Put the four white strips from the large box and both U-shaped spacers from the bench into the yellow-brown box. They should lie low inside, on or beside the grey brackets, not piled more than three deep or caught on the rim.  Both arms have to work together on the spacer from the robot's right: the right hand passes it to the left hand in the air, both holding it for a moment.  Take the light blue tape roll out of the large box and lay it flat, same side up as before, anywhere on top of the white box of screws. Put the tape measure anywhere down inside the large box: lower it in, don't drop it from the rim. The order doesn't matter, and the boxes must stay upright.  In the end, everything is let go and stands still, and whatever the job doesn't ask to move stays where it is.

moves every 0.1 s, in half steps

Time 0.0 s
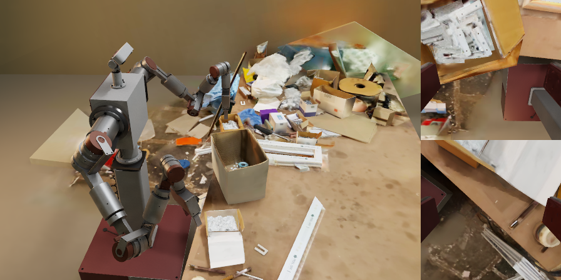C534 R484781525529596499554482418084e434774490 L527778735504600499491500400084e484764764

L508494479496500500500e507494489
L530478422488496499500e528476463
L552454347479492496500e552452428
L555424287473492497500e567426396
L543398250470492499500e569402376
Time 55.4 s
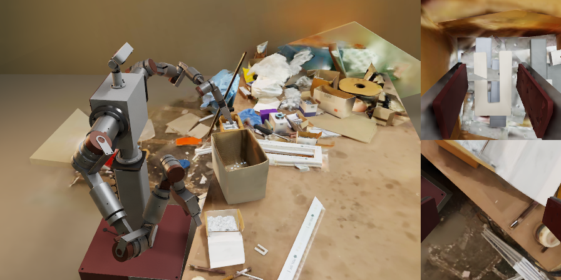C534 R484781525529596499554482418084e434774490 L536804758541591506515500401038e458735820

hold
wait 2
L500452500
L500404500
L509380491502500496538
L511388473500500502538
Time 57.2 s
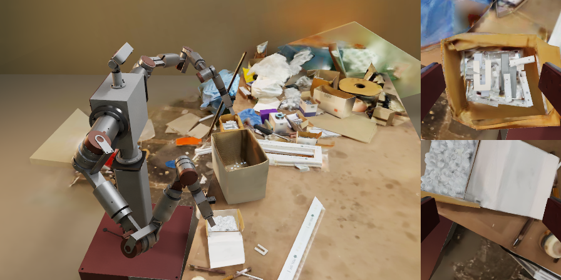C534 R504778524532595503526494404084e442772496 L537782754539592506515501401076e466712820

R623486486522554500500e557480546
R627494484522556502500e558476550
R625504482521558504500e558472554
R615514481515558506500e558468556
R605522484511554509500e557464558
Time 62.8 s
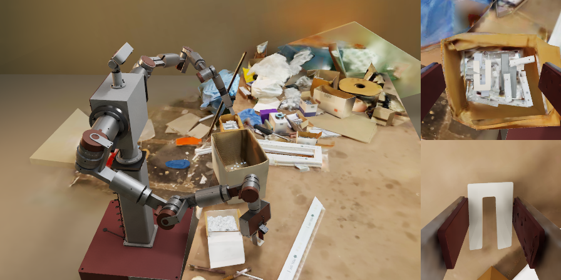C534 R552806519514598487431500428033e466761525 L537782754539592506515501401076e466712820

R464410504e504494504
R462408506e507490507
R464408506
R464408506
R464408506
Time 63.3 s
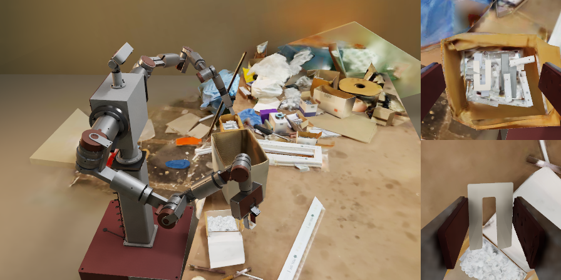C534 R542782520514598487430501428033e468757525 L537782754539592506515501401076e466712820

R464406504
R464406504
R464406506e521462508
R480446502e513478511
R496486502
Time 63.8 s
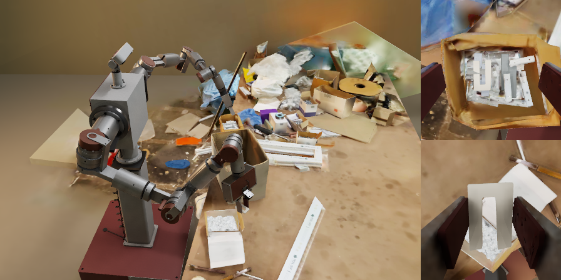C534 R535762521515598487430501428033e472750525 L537782754539592506515501401076e466712820

hold
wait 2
R505504528510496499490e501502512
R519510601536488496490e504504540
R526506682568478495490e504508570
R520488733590472496490e502510590
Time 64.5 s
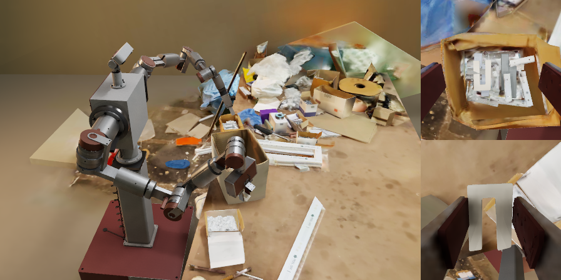C534 R538763547517596523439529426033e472751534 L537782754539592506515501401076e466712820

R506462739595474500490e498508595
R492446698583480503490e495506581
R489456622555488502490e494506553
R495480549522494502490e496502521
R499496510
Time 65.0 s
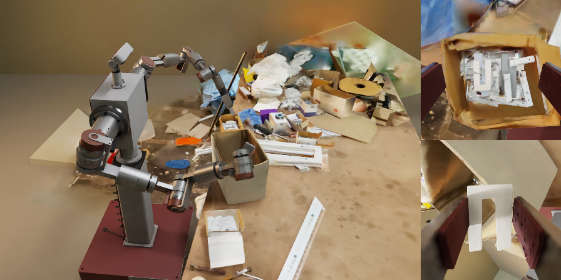C534 R537755582510572568447562442033e472752549 L537782754539592506515501401076e466712820

hold
hold
hold
R498488538514496502490e498500518
R488454630548486513490e496494559
R470408717583476527490e491486602
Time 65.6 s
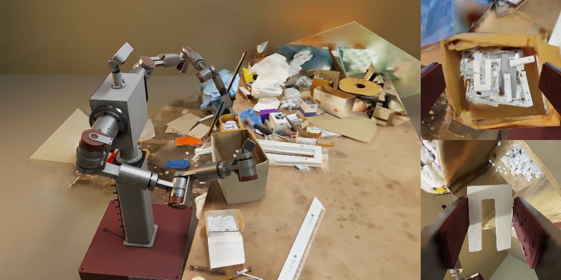C534 R536747600501554584446571455033e471751556 L537782754539592506515501401076e466712820

R449368745603468537490e481480623
R440360708595468542490e476480613
R456398628564478531490e480486575
R481456548526492513490e491496531
R495492509504498504490
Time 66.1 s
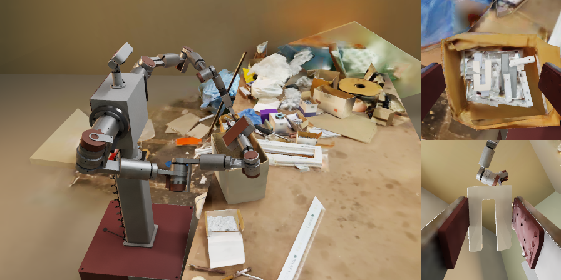C534 R526724635477498597433573486033e467748576 L537782754539592506515501401076e466712819

hold
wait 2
L509498469494506497500e506508495
L523490383477522488500e524532479
L530468277457540477500e545566455
L517430198440554468500e557602433
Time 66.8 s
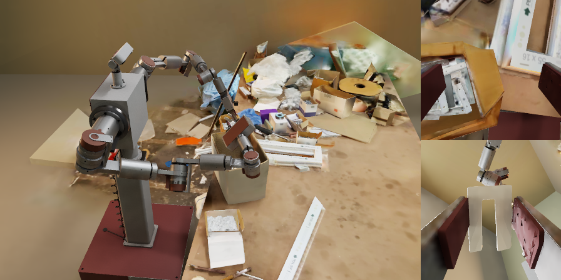C534 R526724635477498597433573486033e467748576 L541778721545586477493478403076e472717813

L485382162425560460500e555636415
L476416301453532471500e524618445
L452390322450526469500e514652430
L423322275427534460500e517692398
L399292298421530460500e509722378
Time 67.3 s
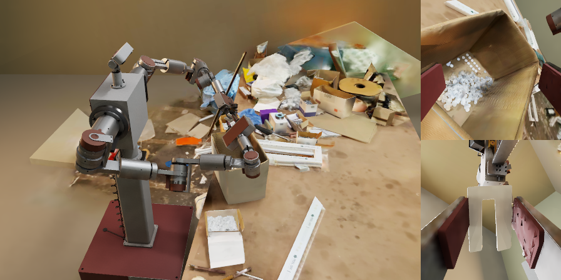C534 R526724635477498597433573486033e467748576 L532742658535541416445436446076e484724800

L406322376438512467500e492734376
L433386443461496478500e481730385
L458458486491484489500e477714398
L472484501502480496500e475700402
L474488503504480498500e475696404
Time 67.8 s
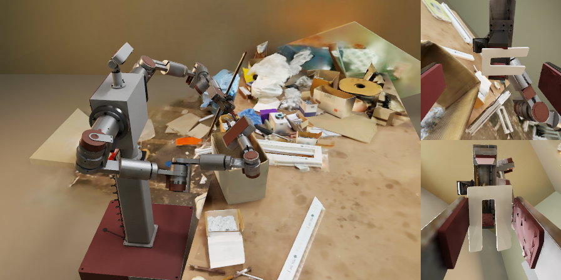C534 R526724635477498597433573486033e467748576 L525723646528514405434432470076e486730796

L474488503504480498500e475696404
L474488503504480498500e477696404
L474488503504480498500e477696404
L474486503504480498500e477696404
L474488503504480498500e477696404
L474488503504480498500e475696404
L474486503504480498500e477696404
L474488503504480498500e477696404
L472486503504480498500e477696404
L474488503504480498500e477696404
L474486503504480498500e477696404
L474488503504480498500e477696404
L474486503504480498500e477696404
L474488503504480498500e477696404
L474488503504480498500e475696404
L474488503504480498500e477696404
L474488503504480498500e475696404
L474488503504480498500e477696404
L474488503504480498500e475696404
L472488503504480498500e477696404
L474488503504480498500e477696404
L474488503504480498500e475696404
L474488503504480498500e477696404
L501500490500498500500
L500500480
L499500476
L500500478500498500500
L500500482
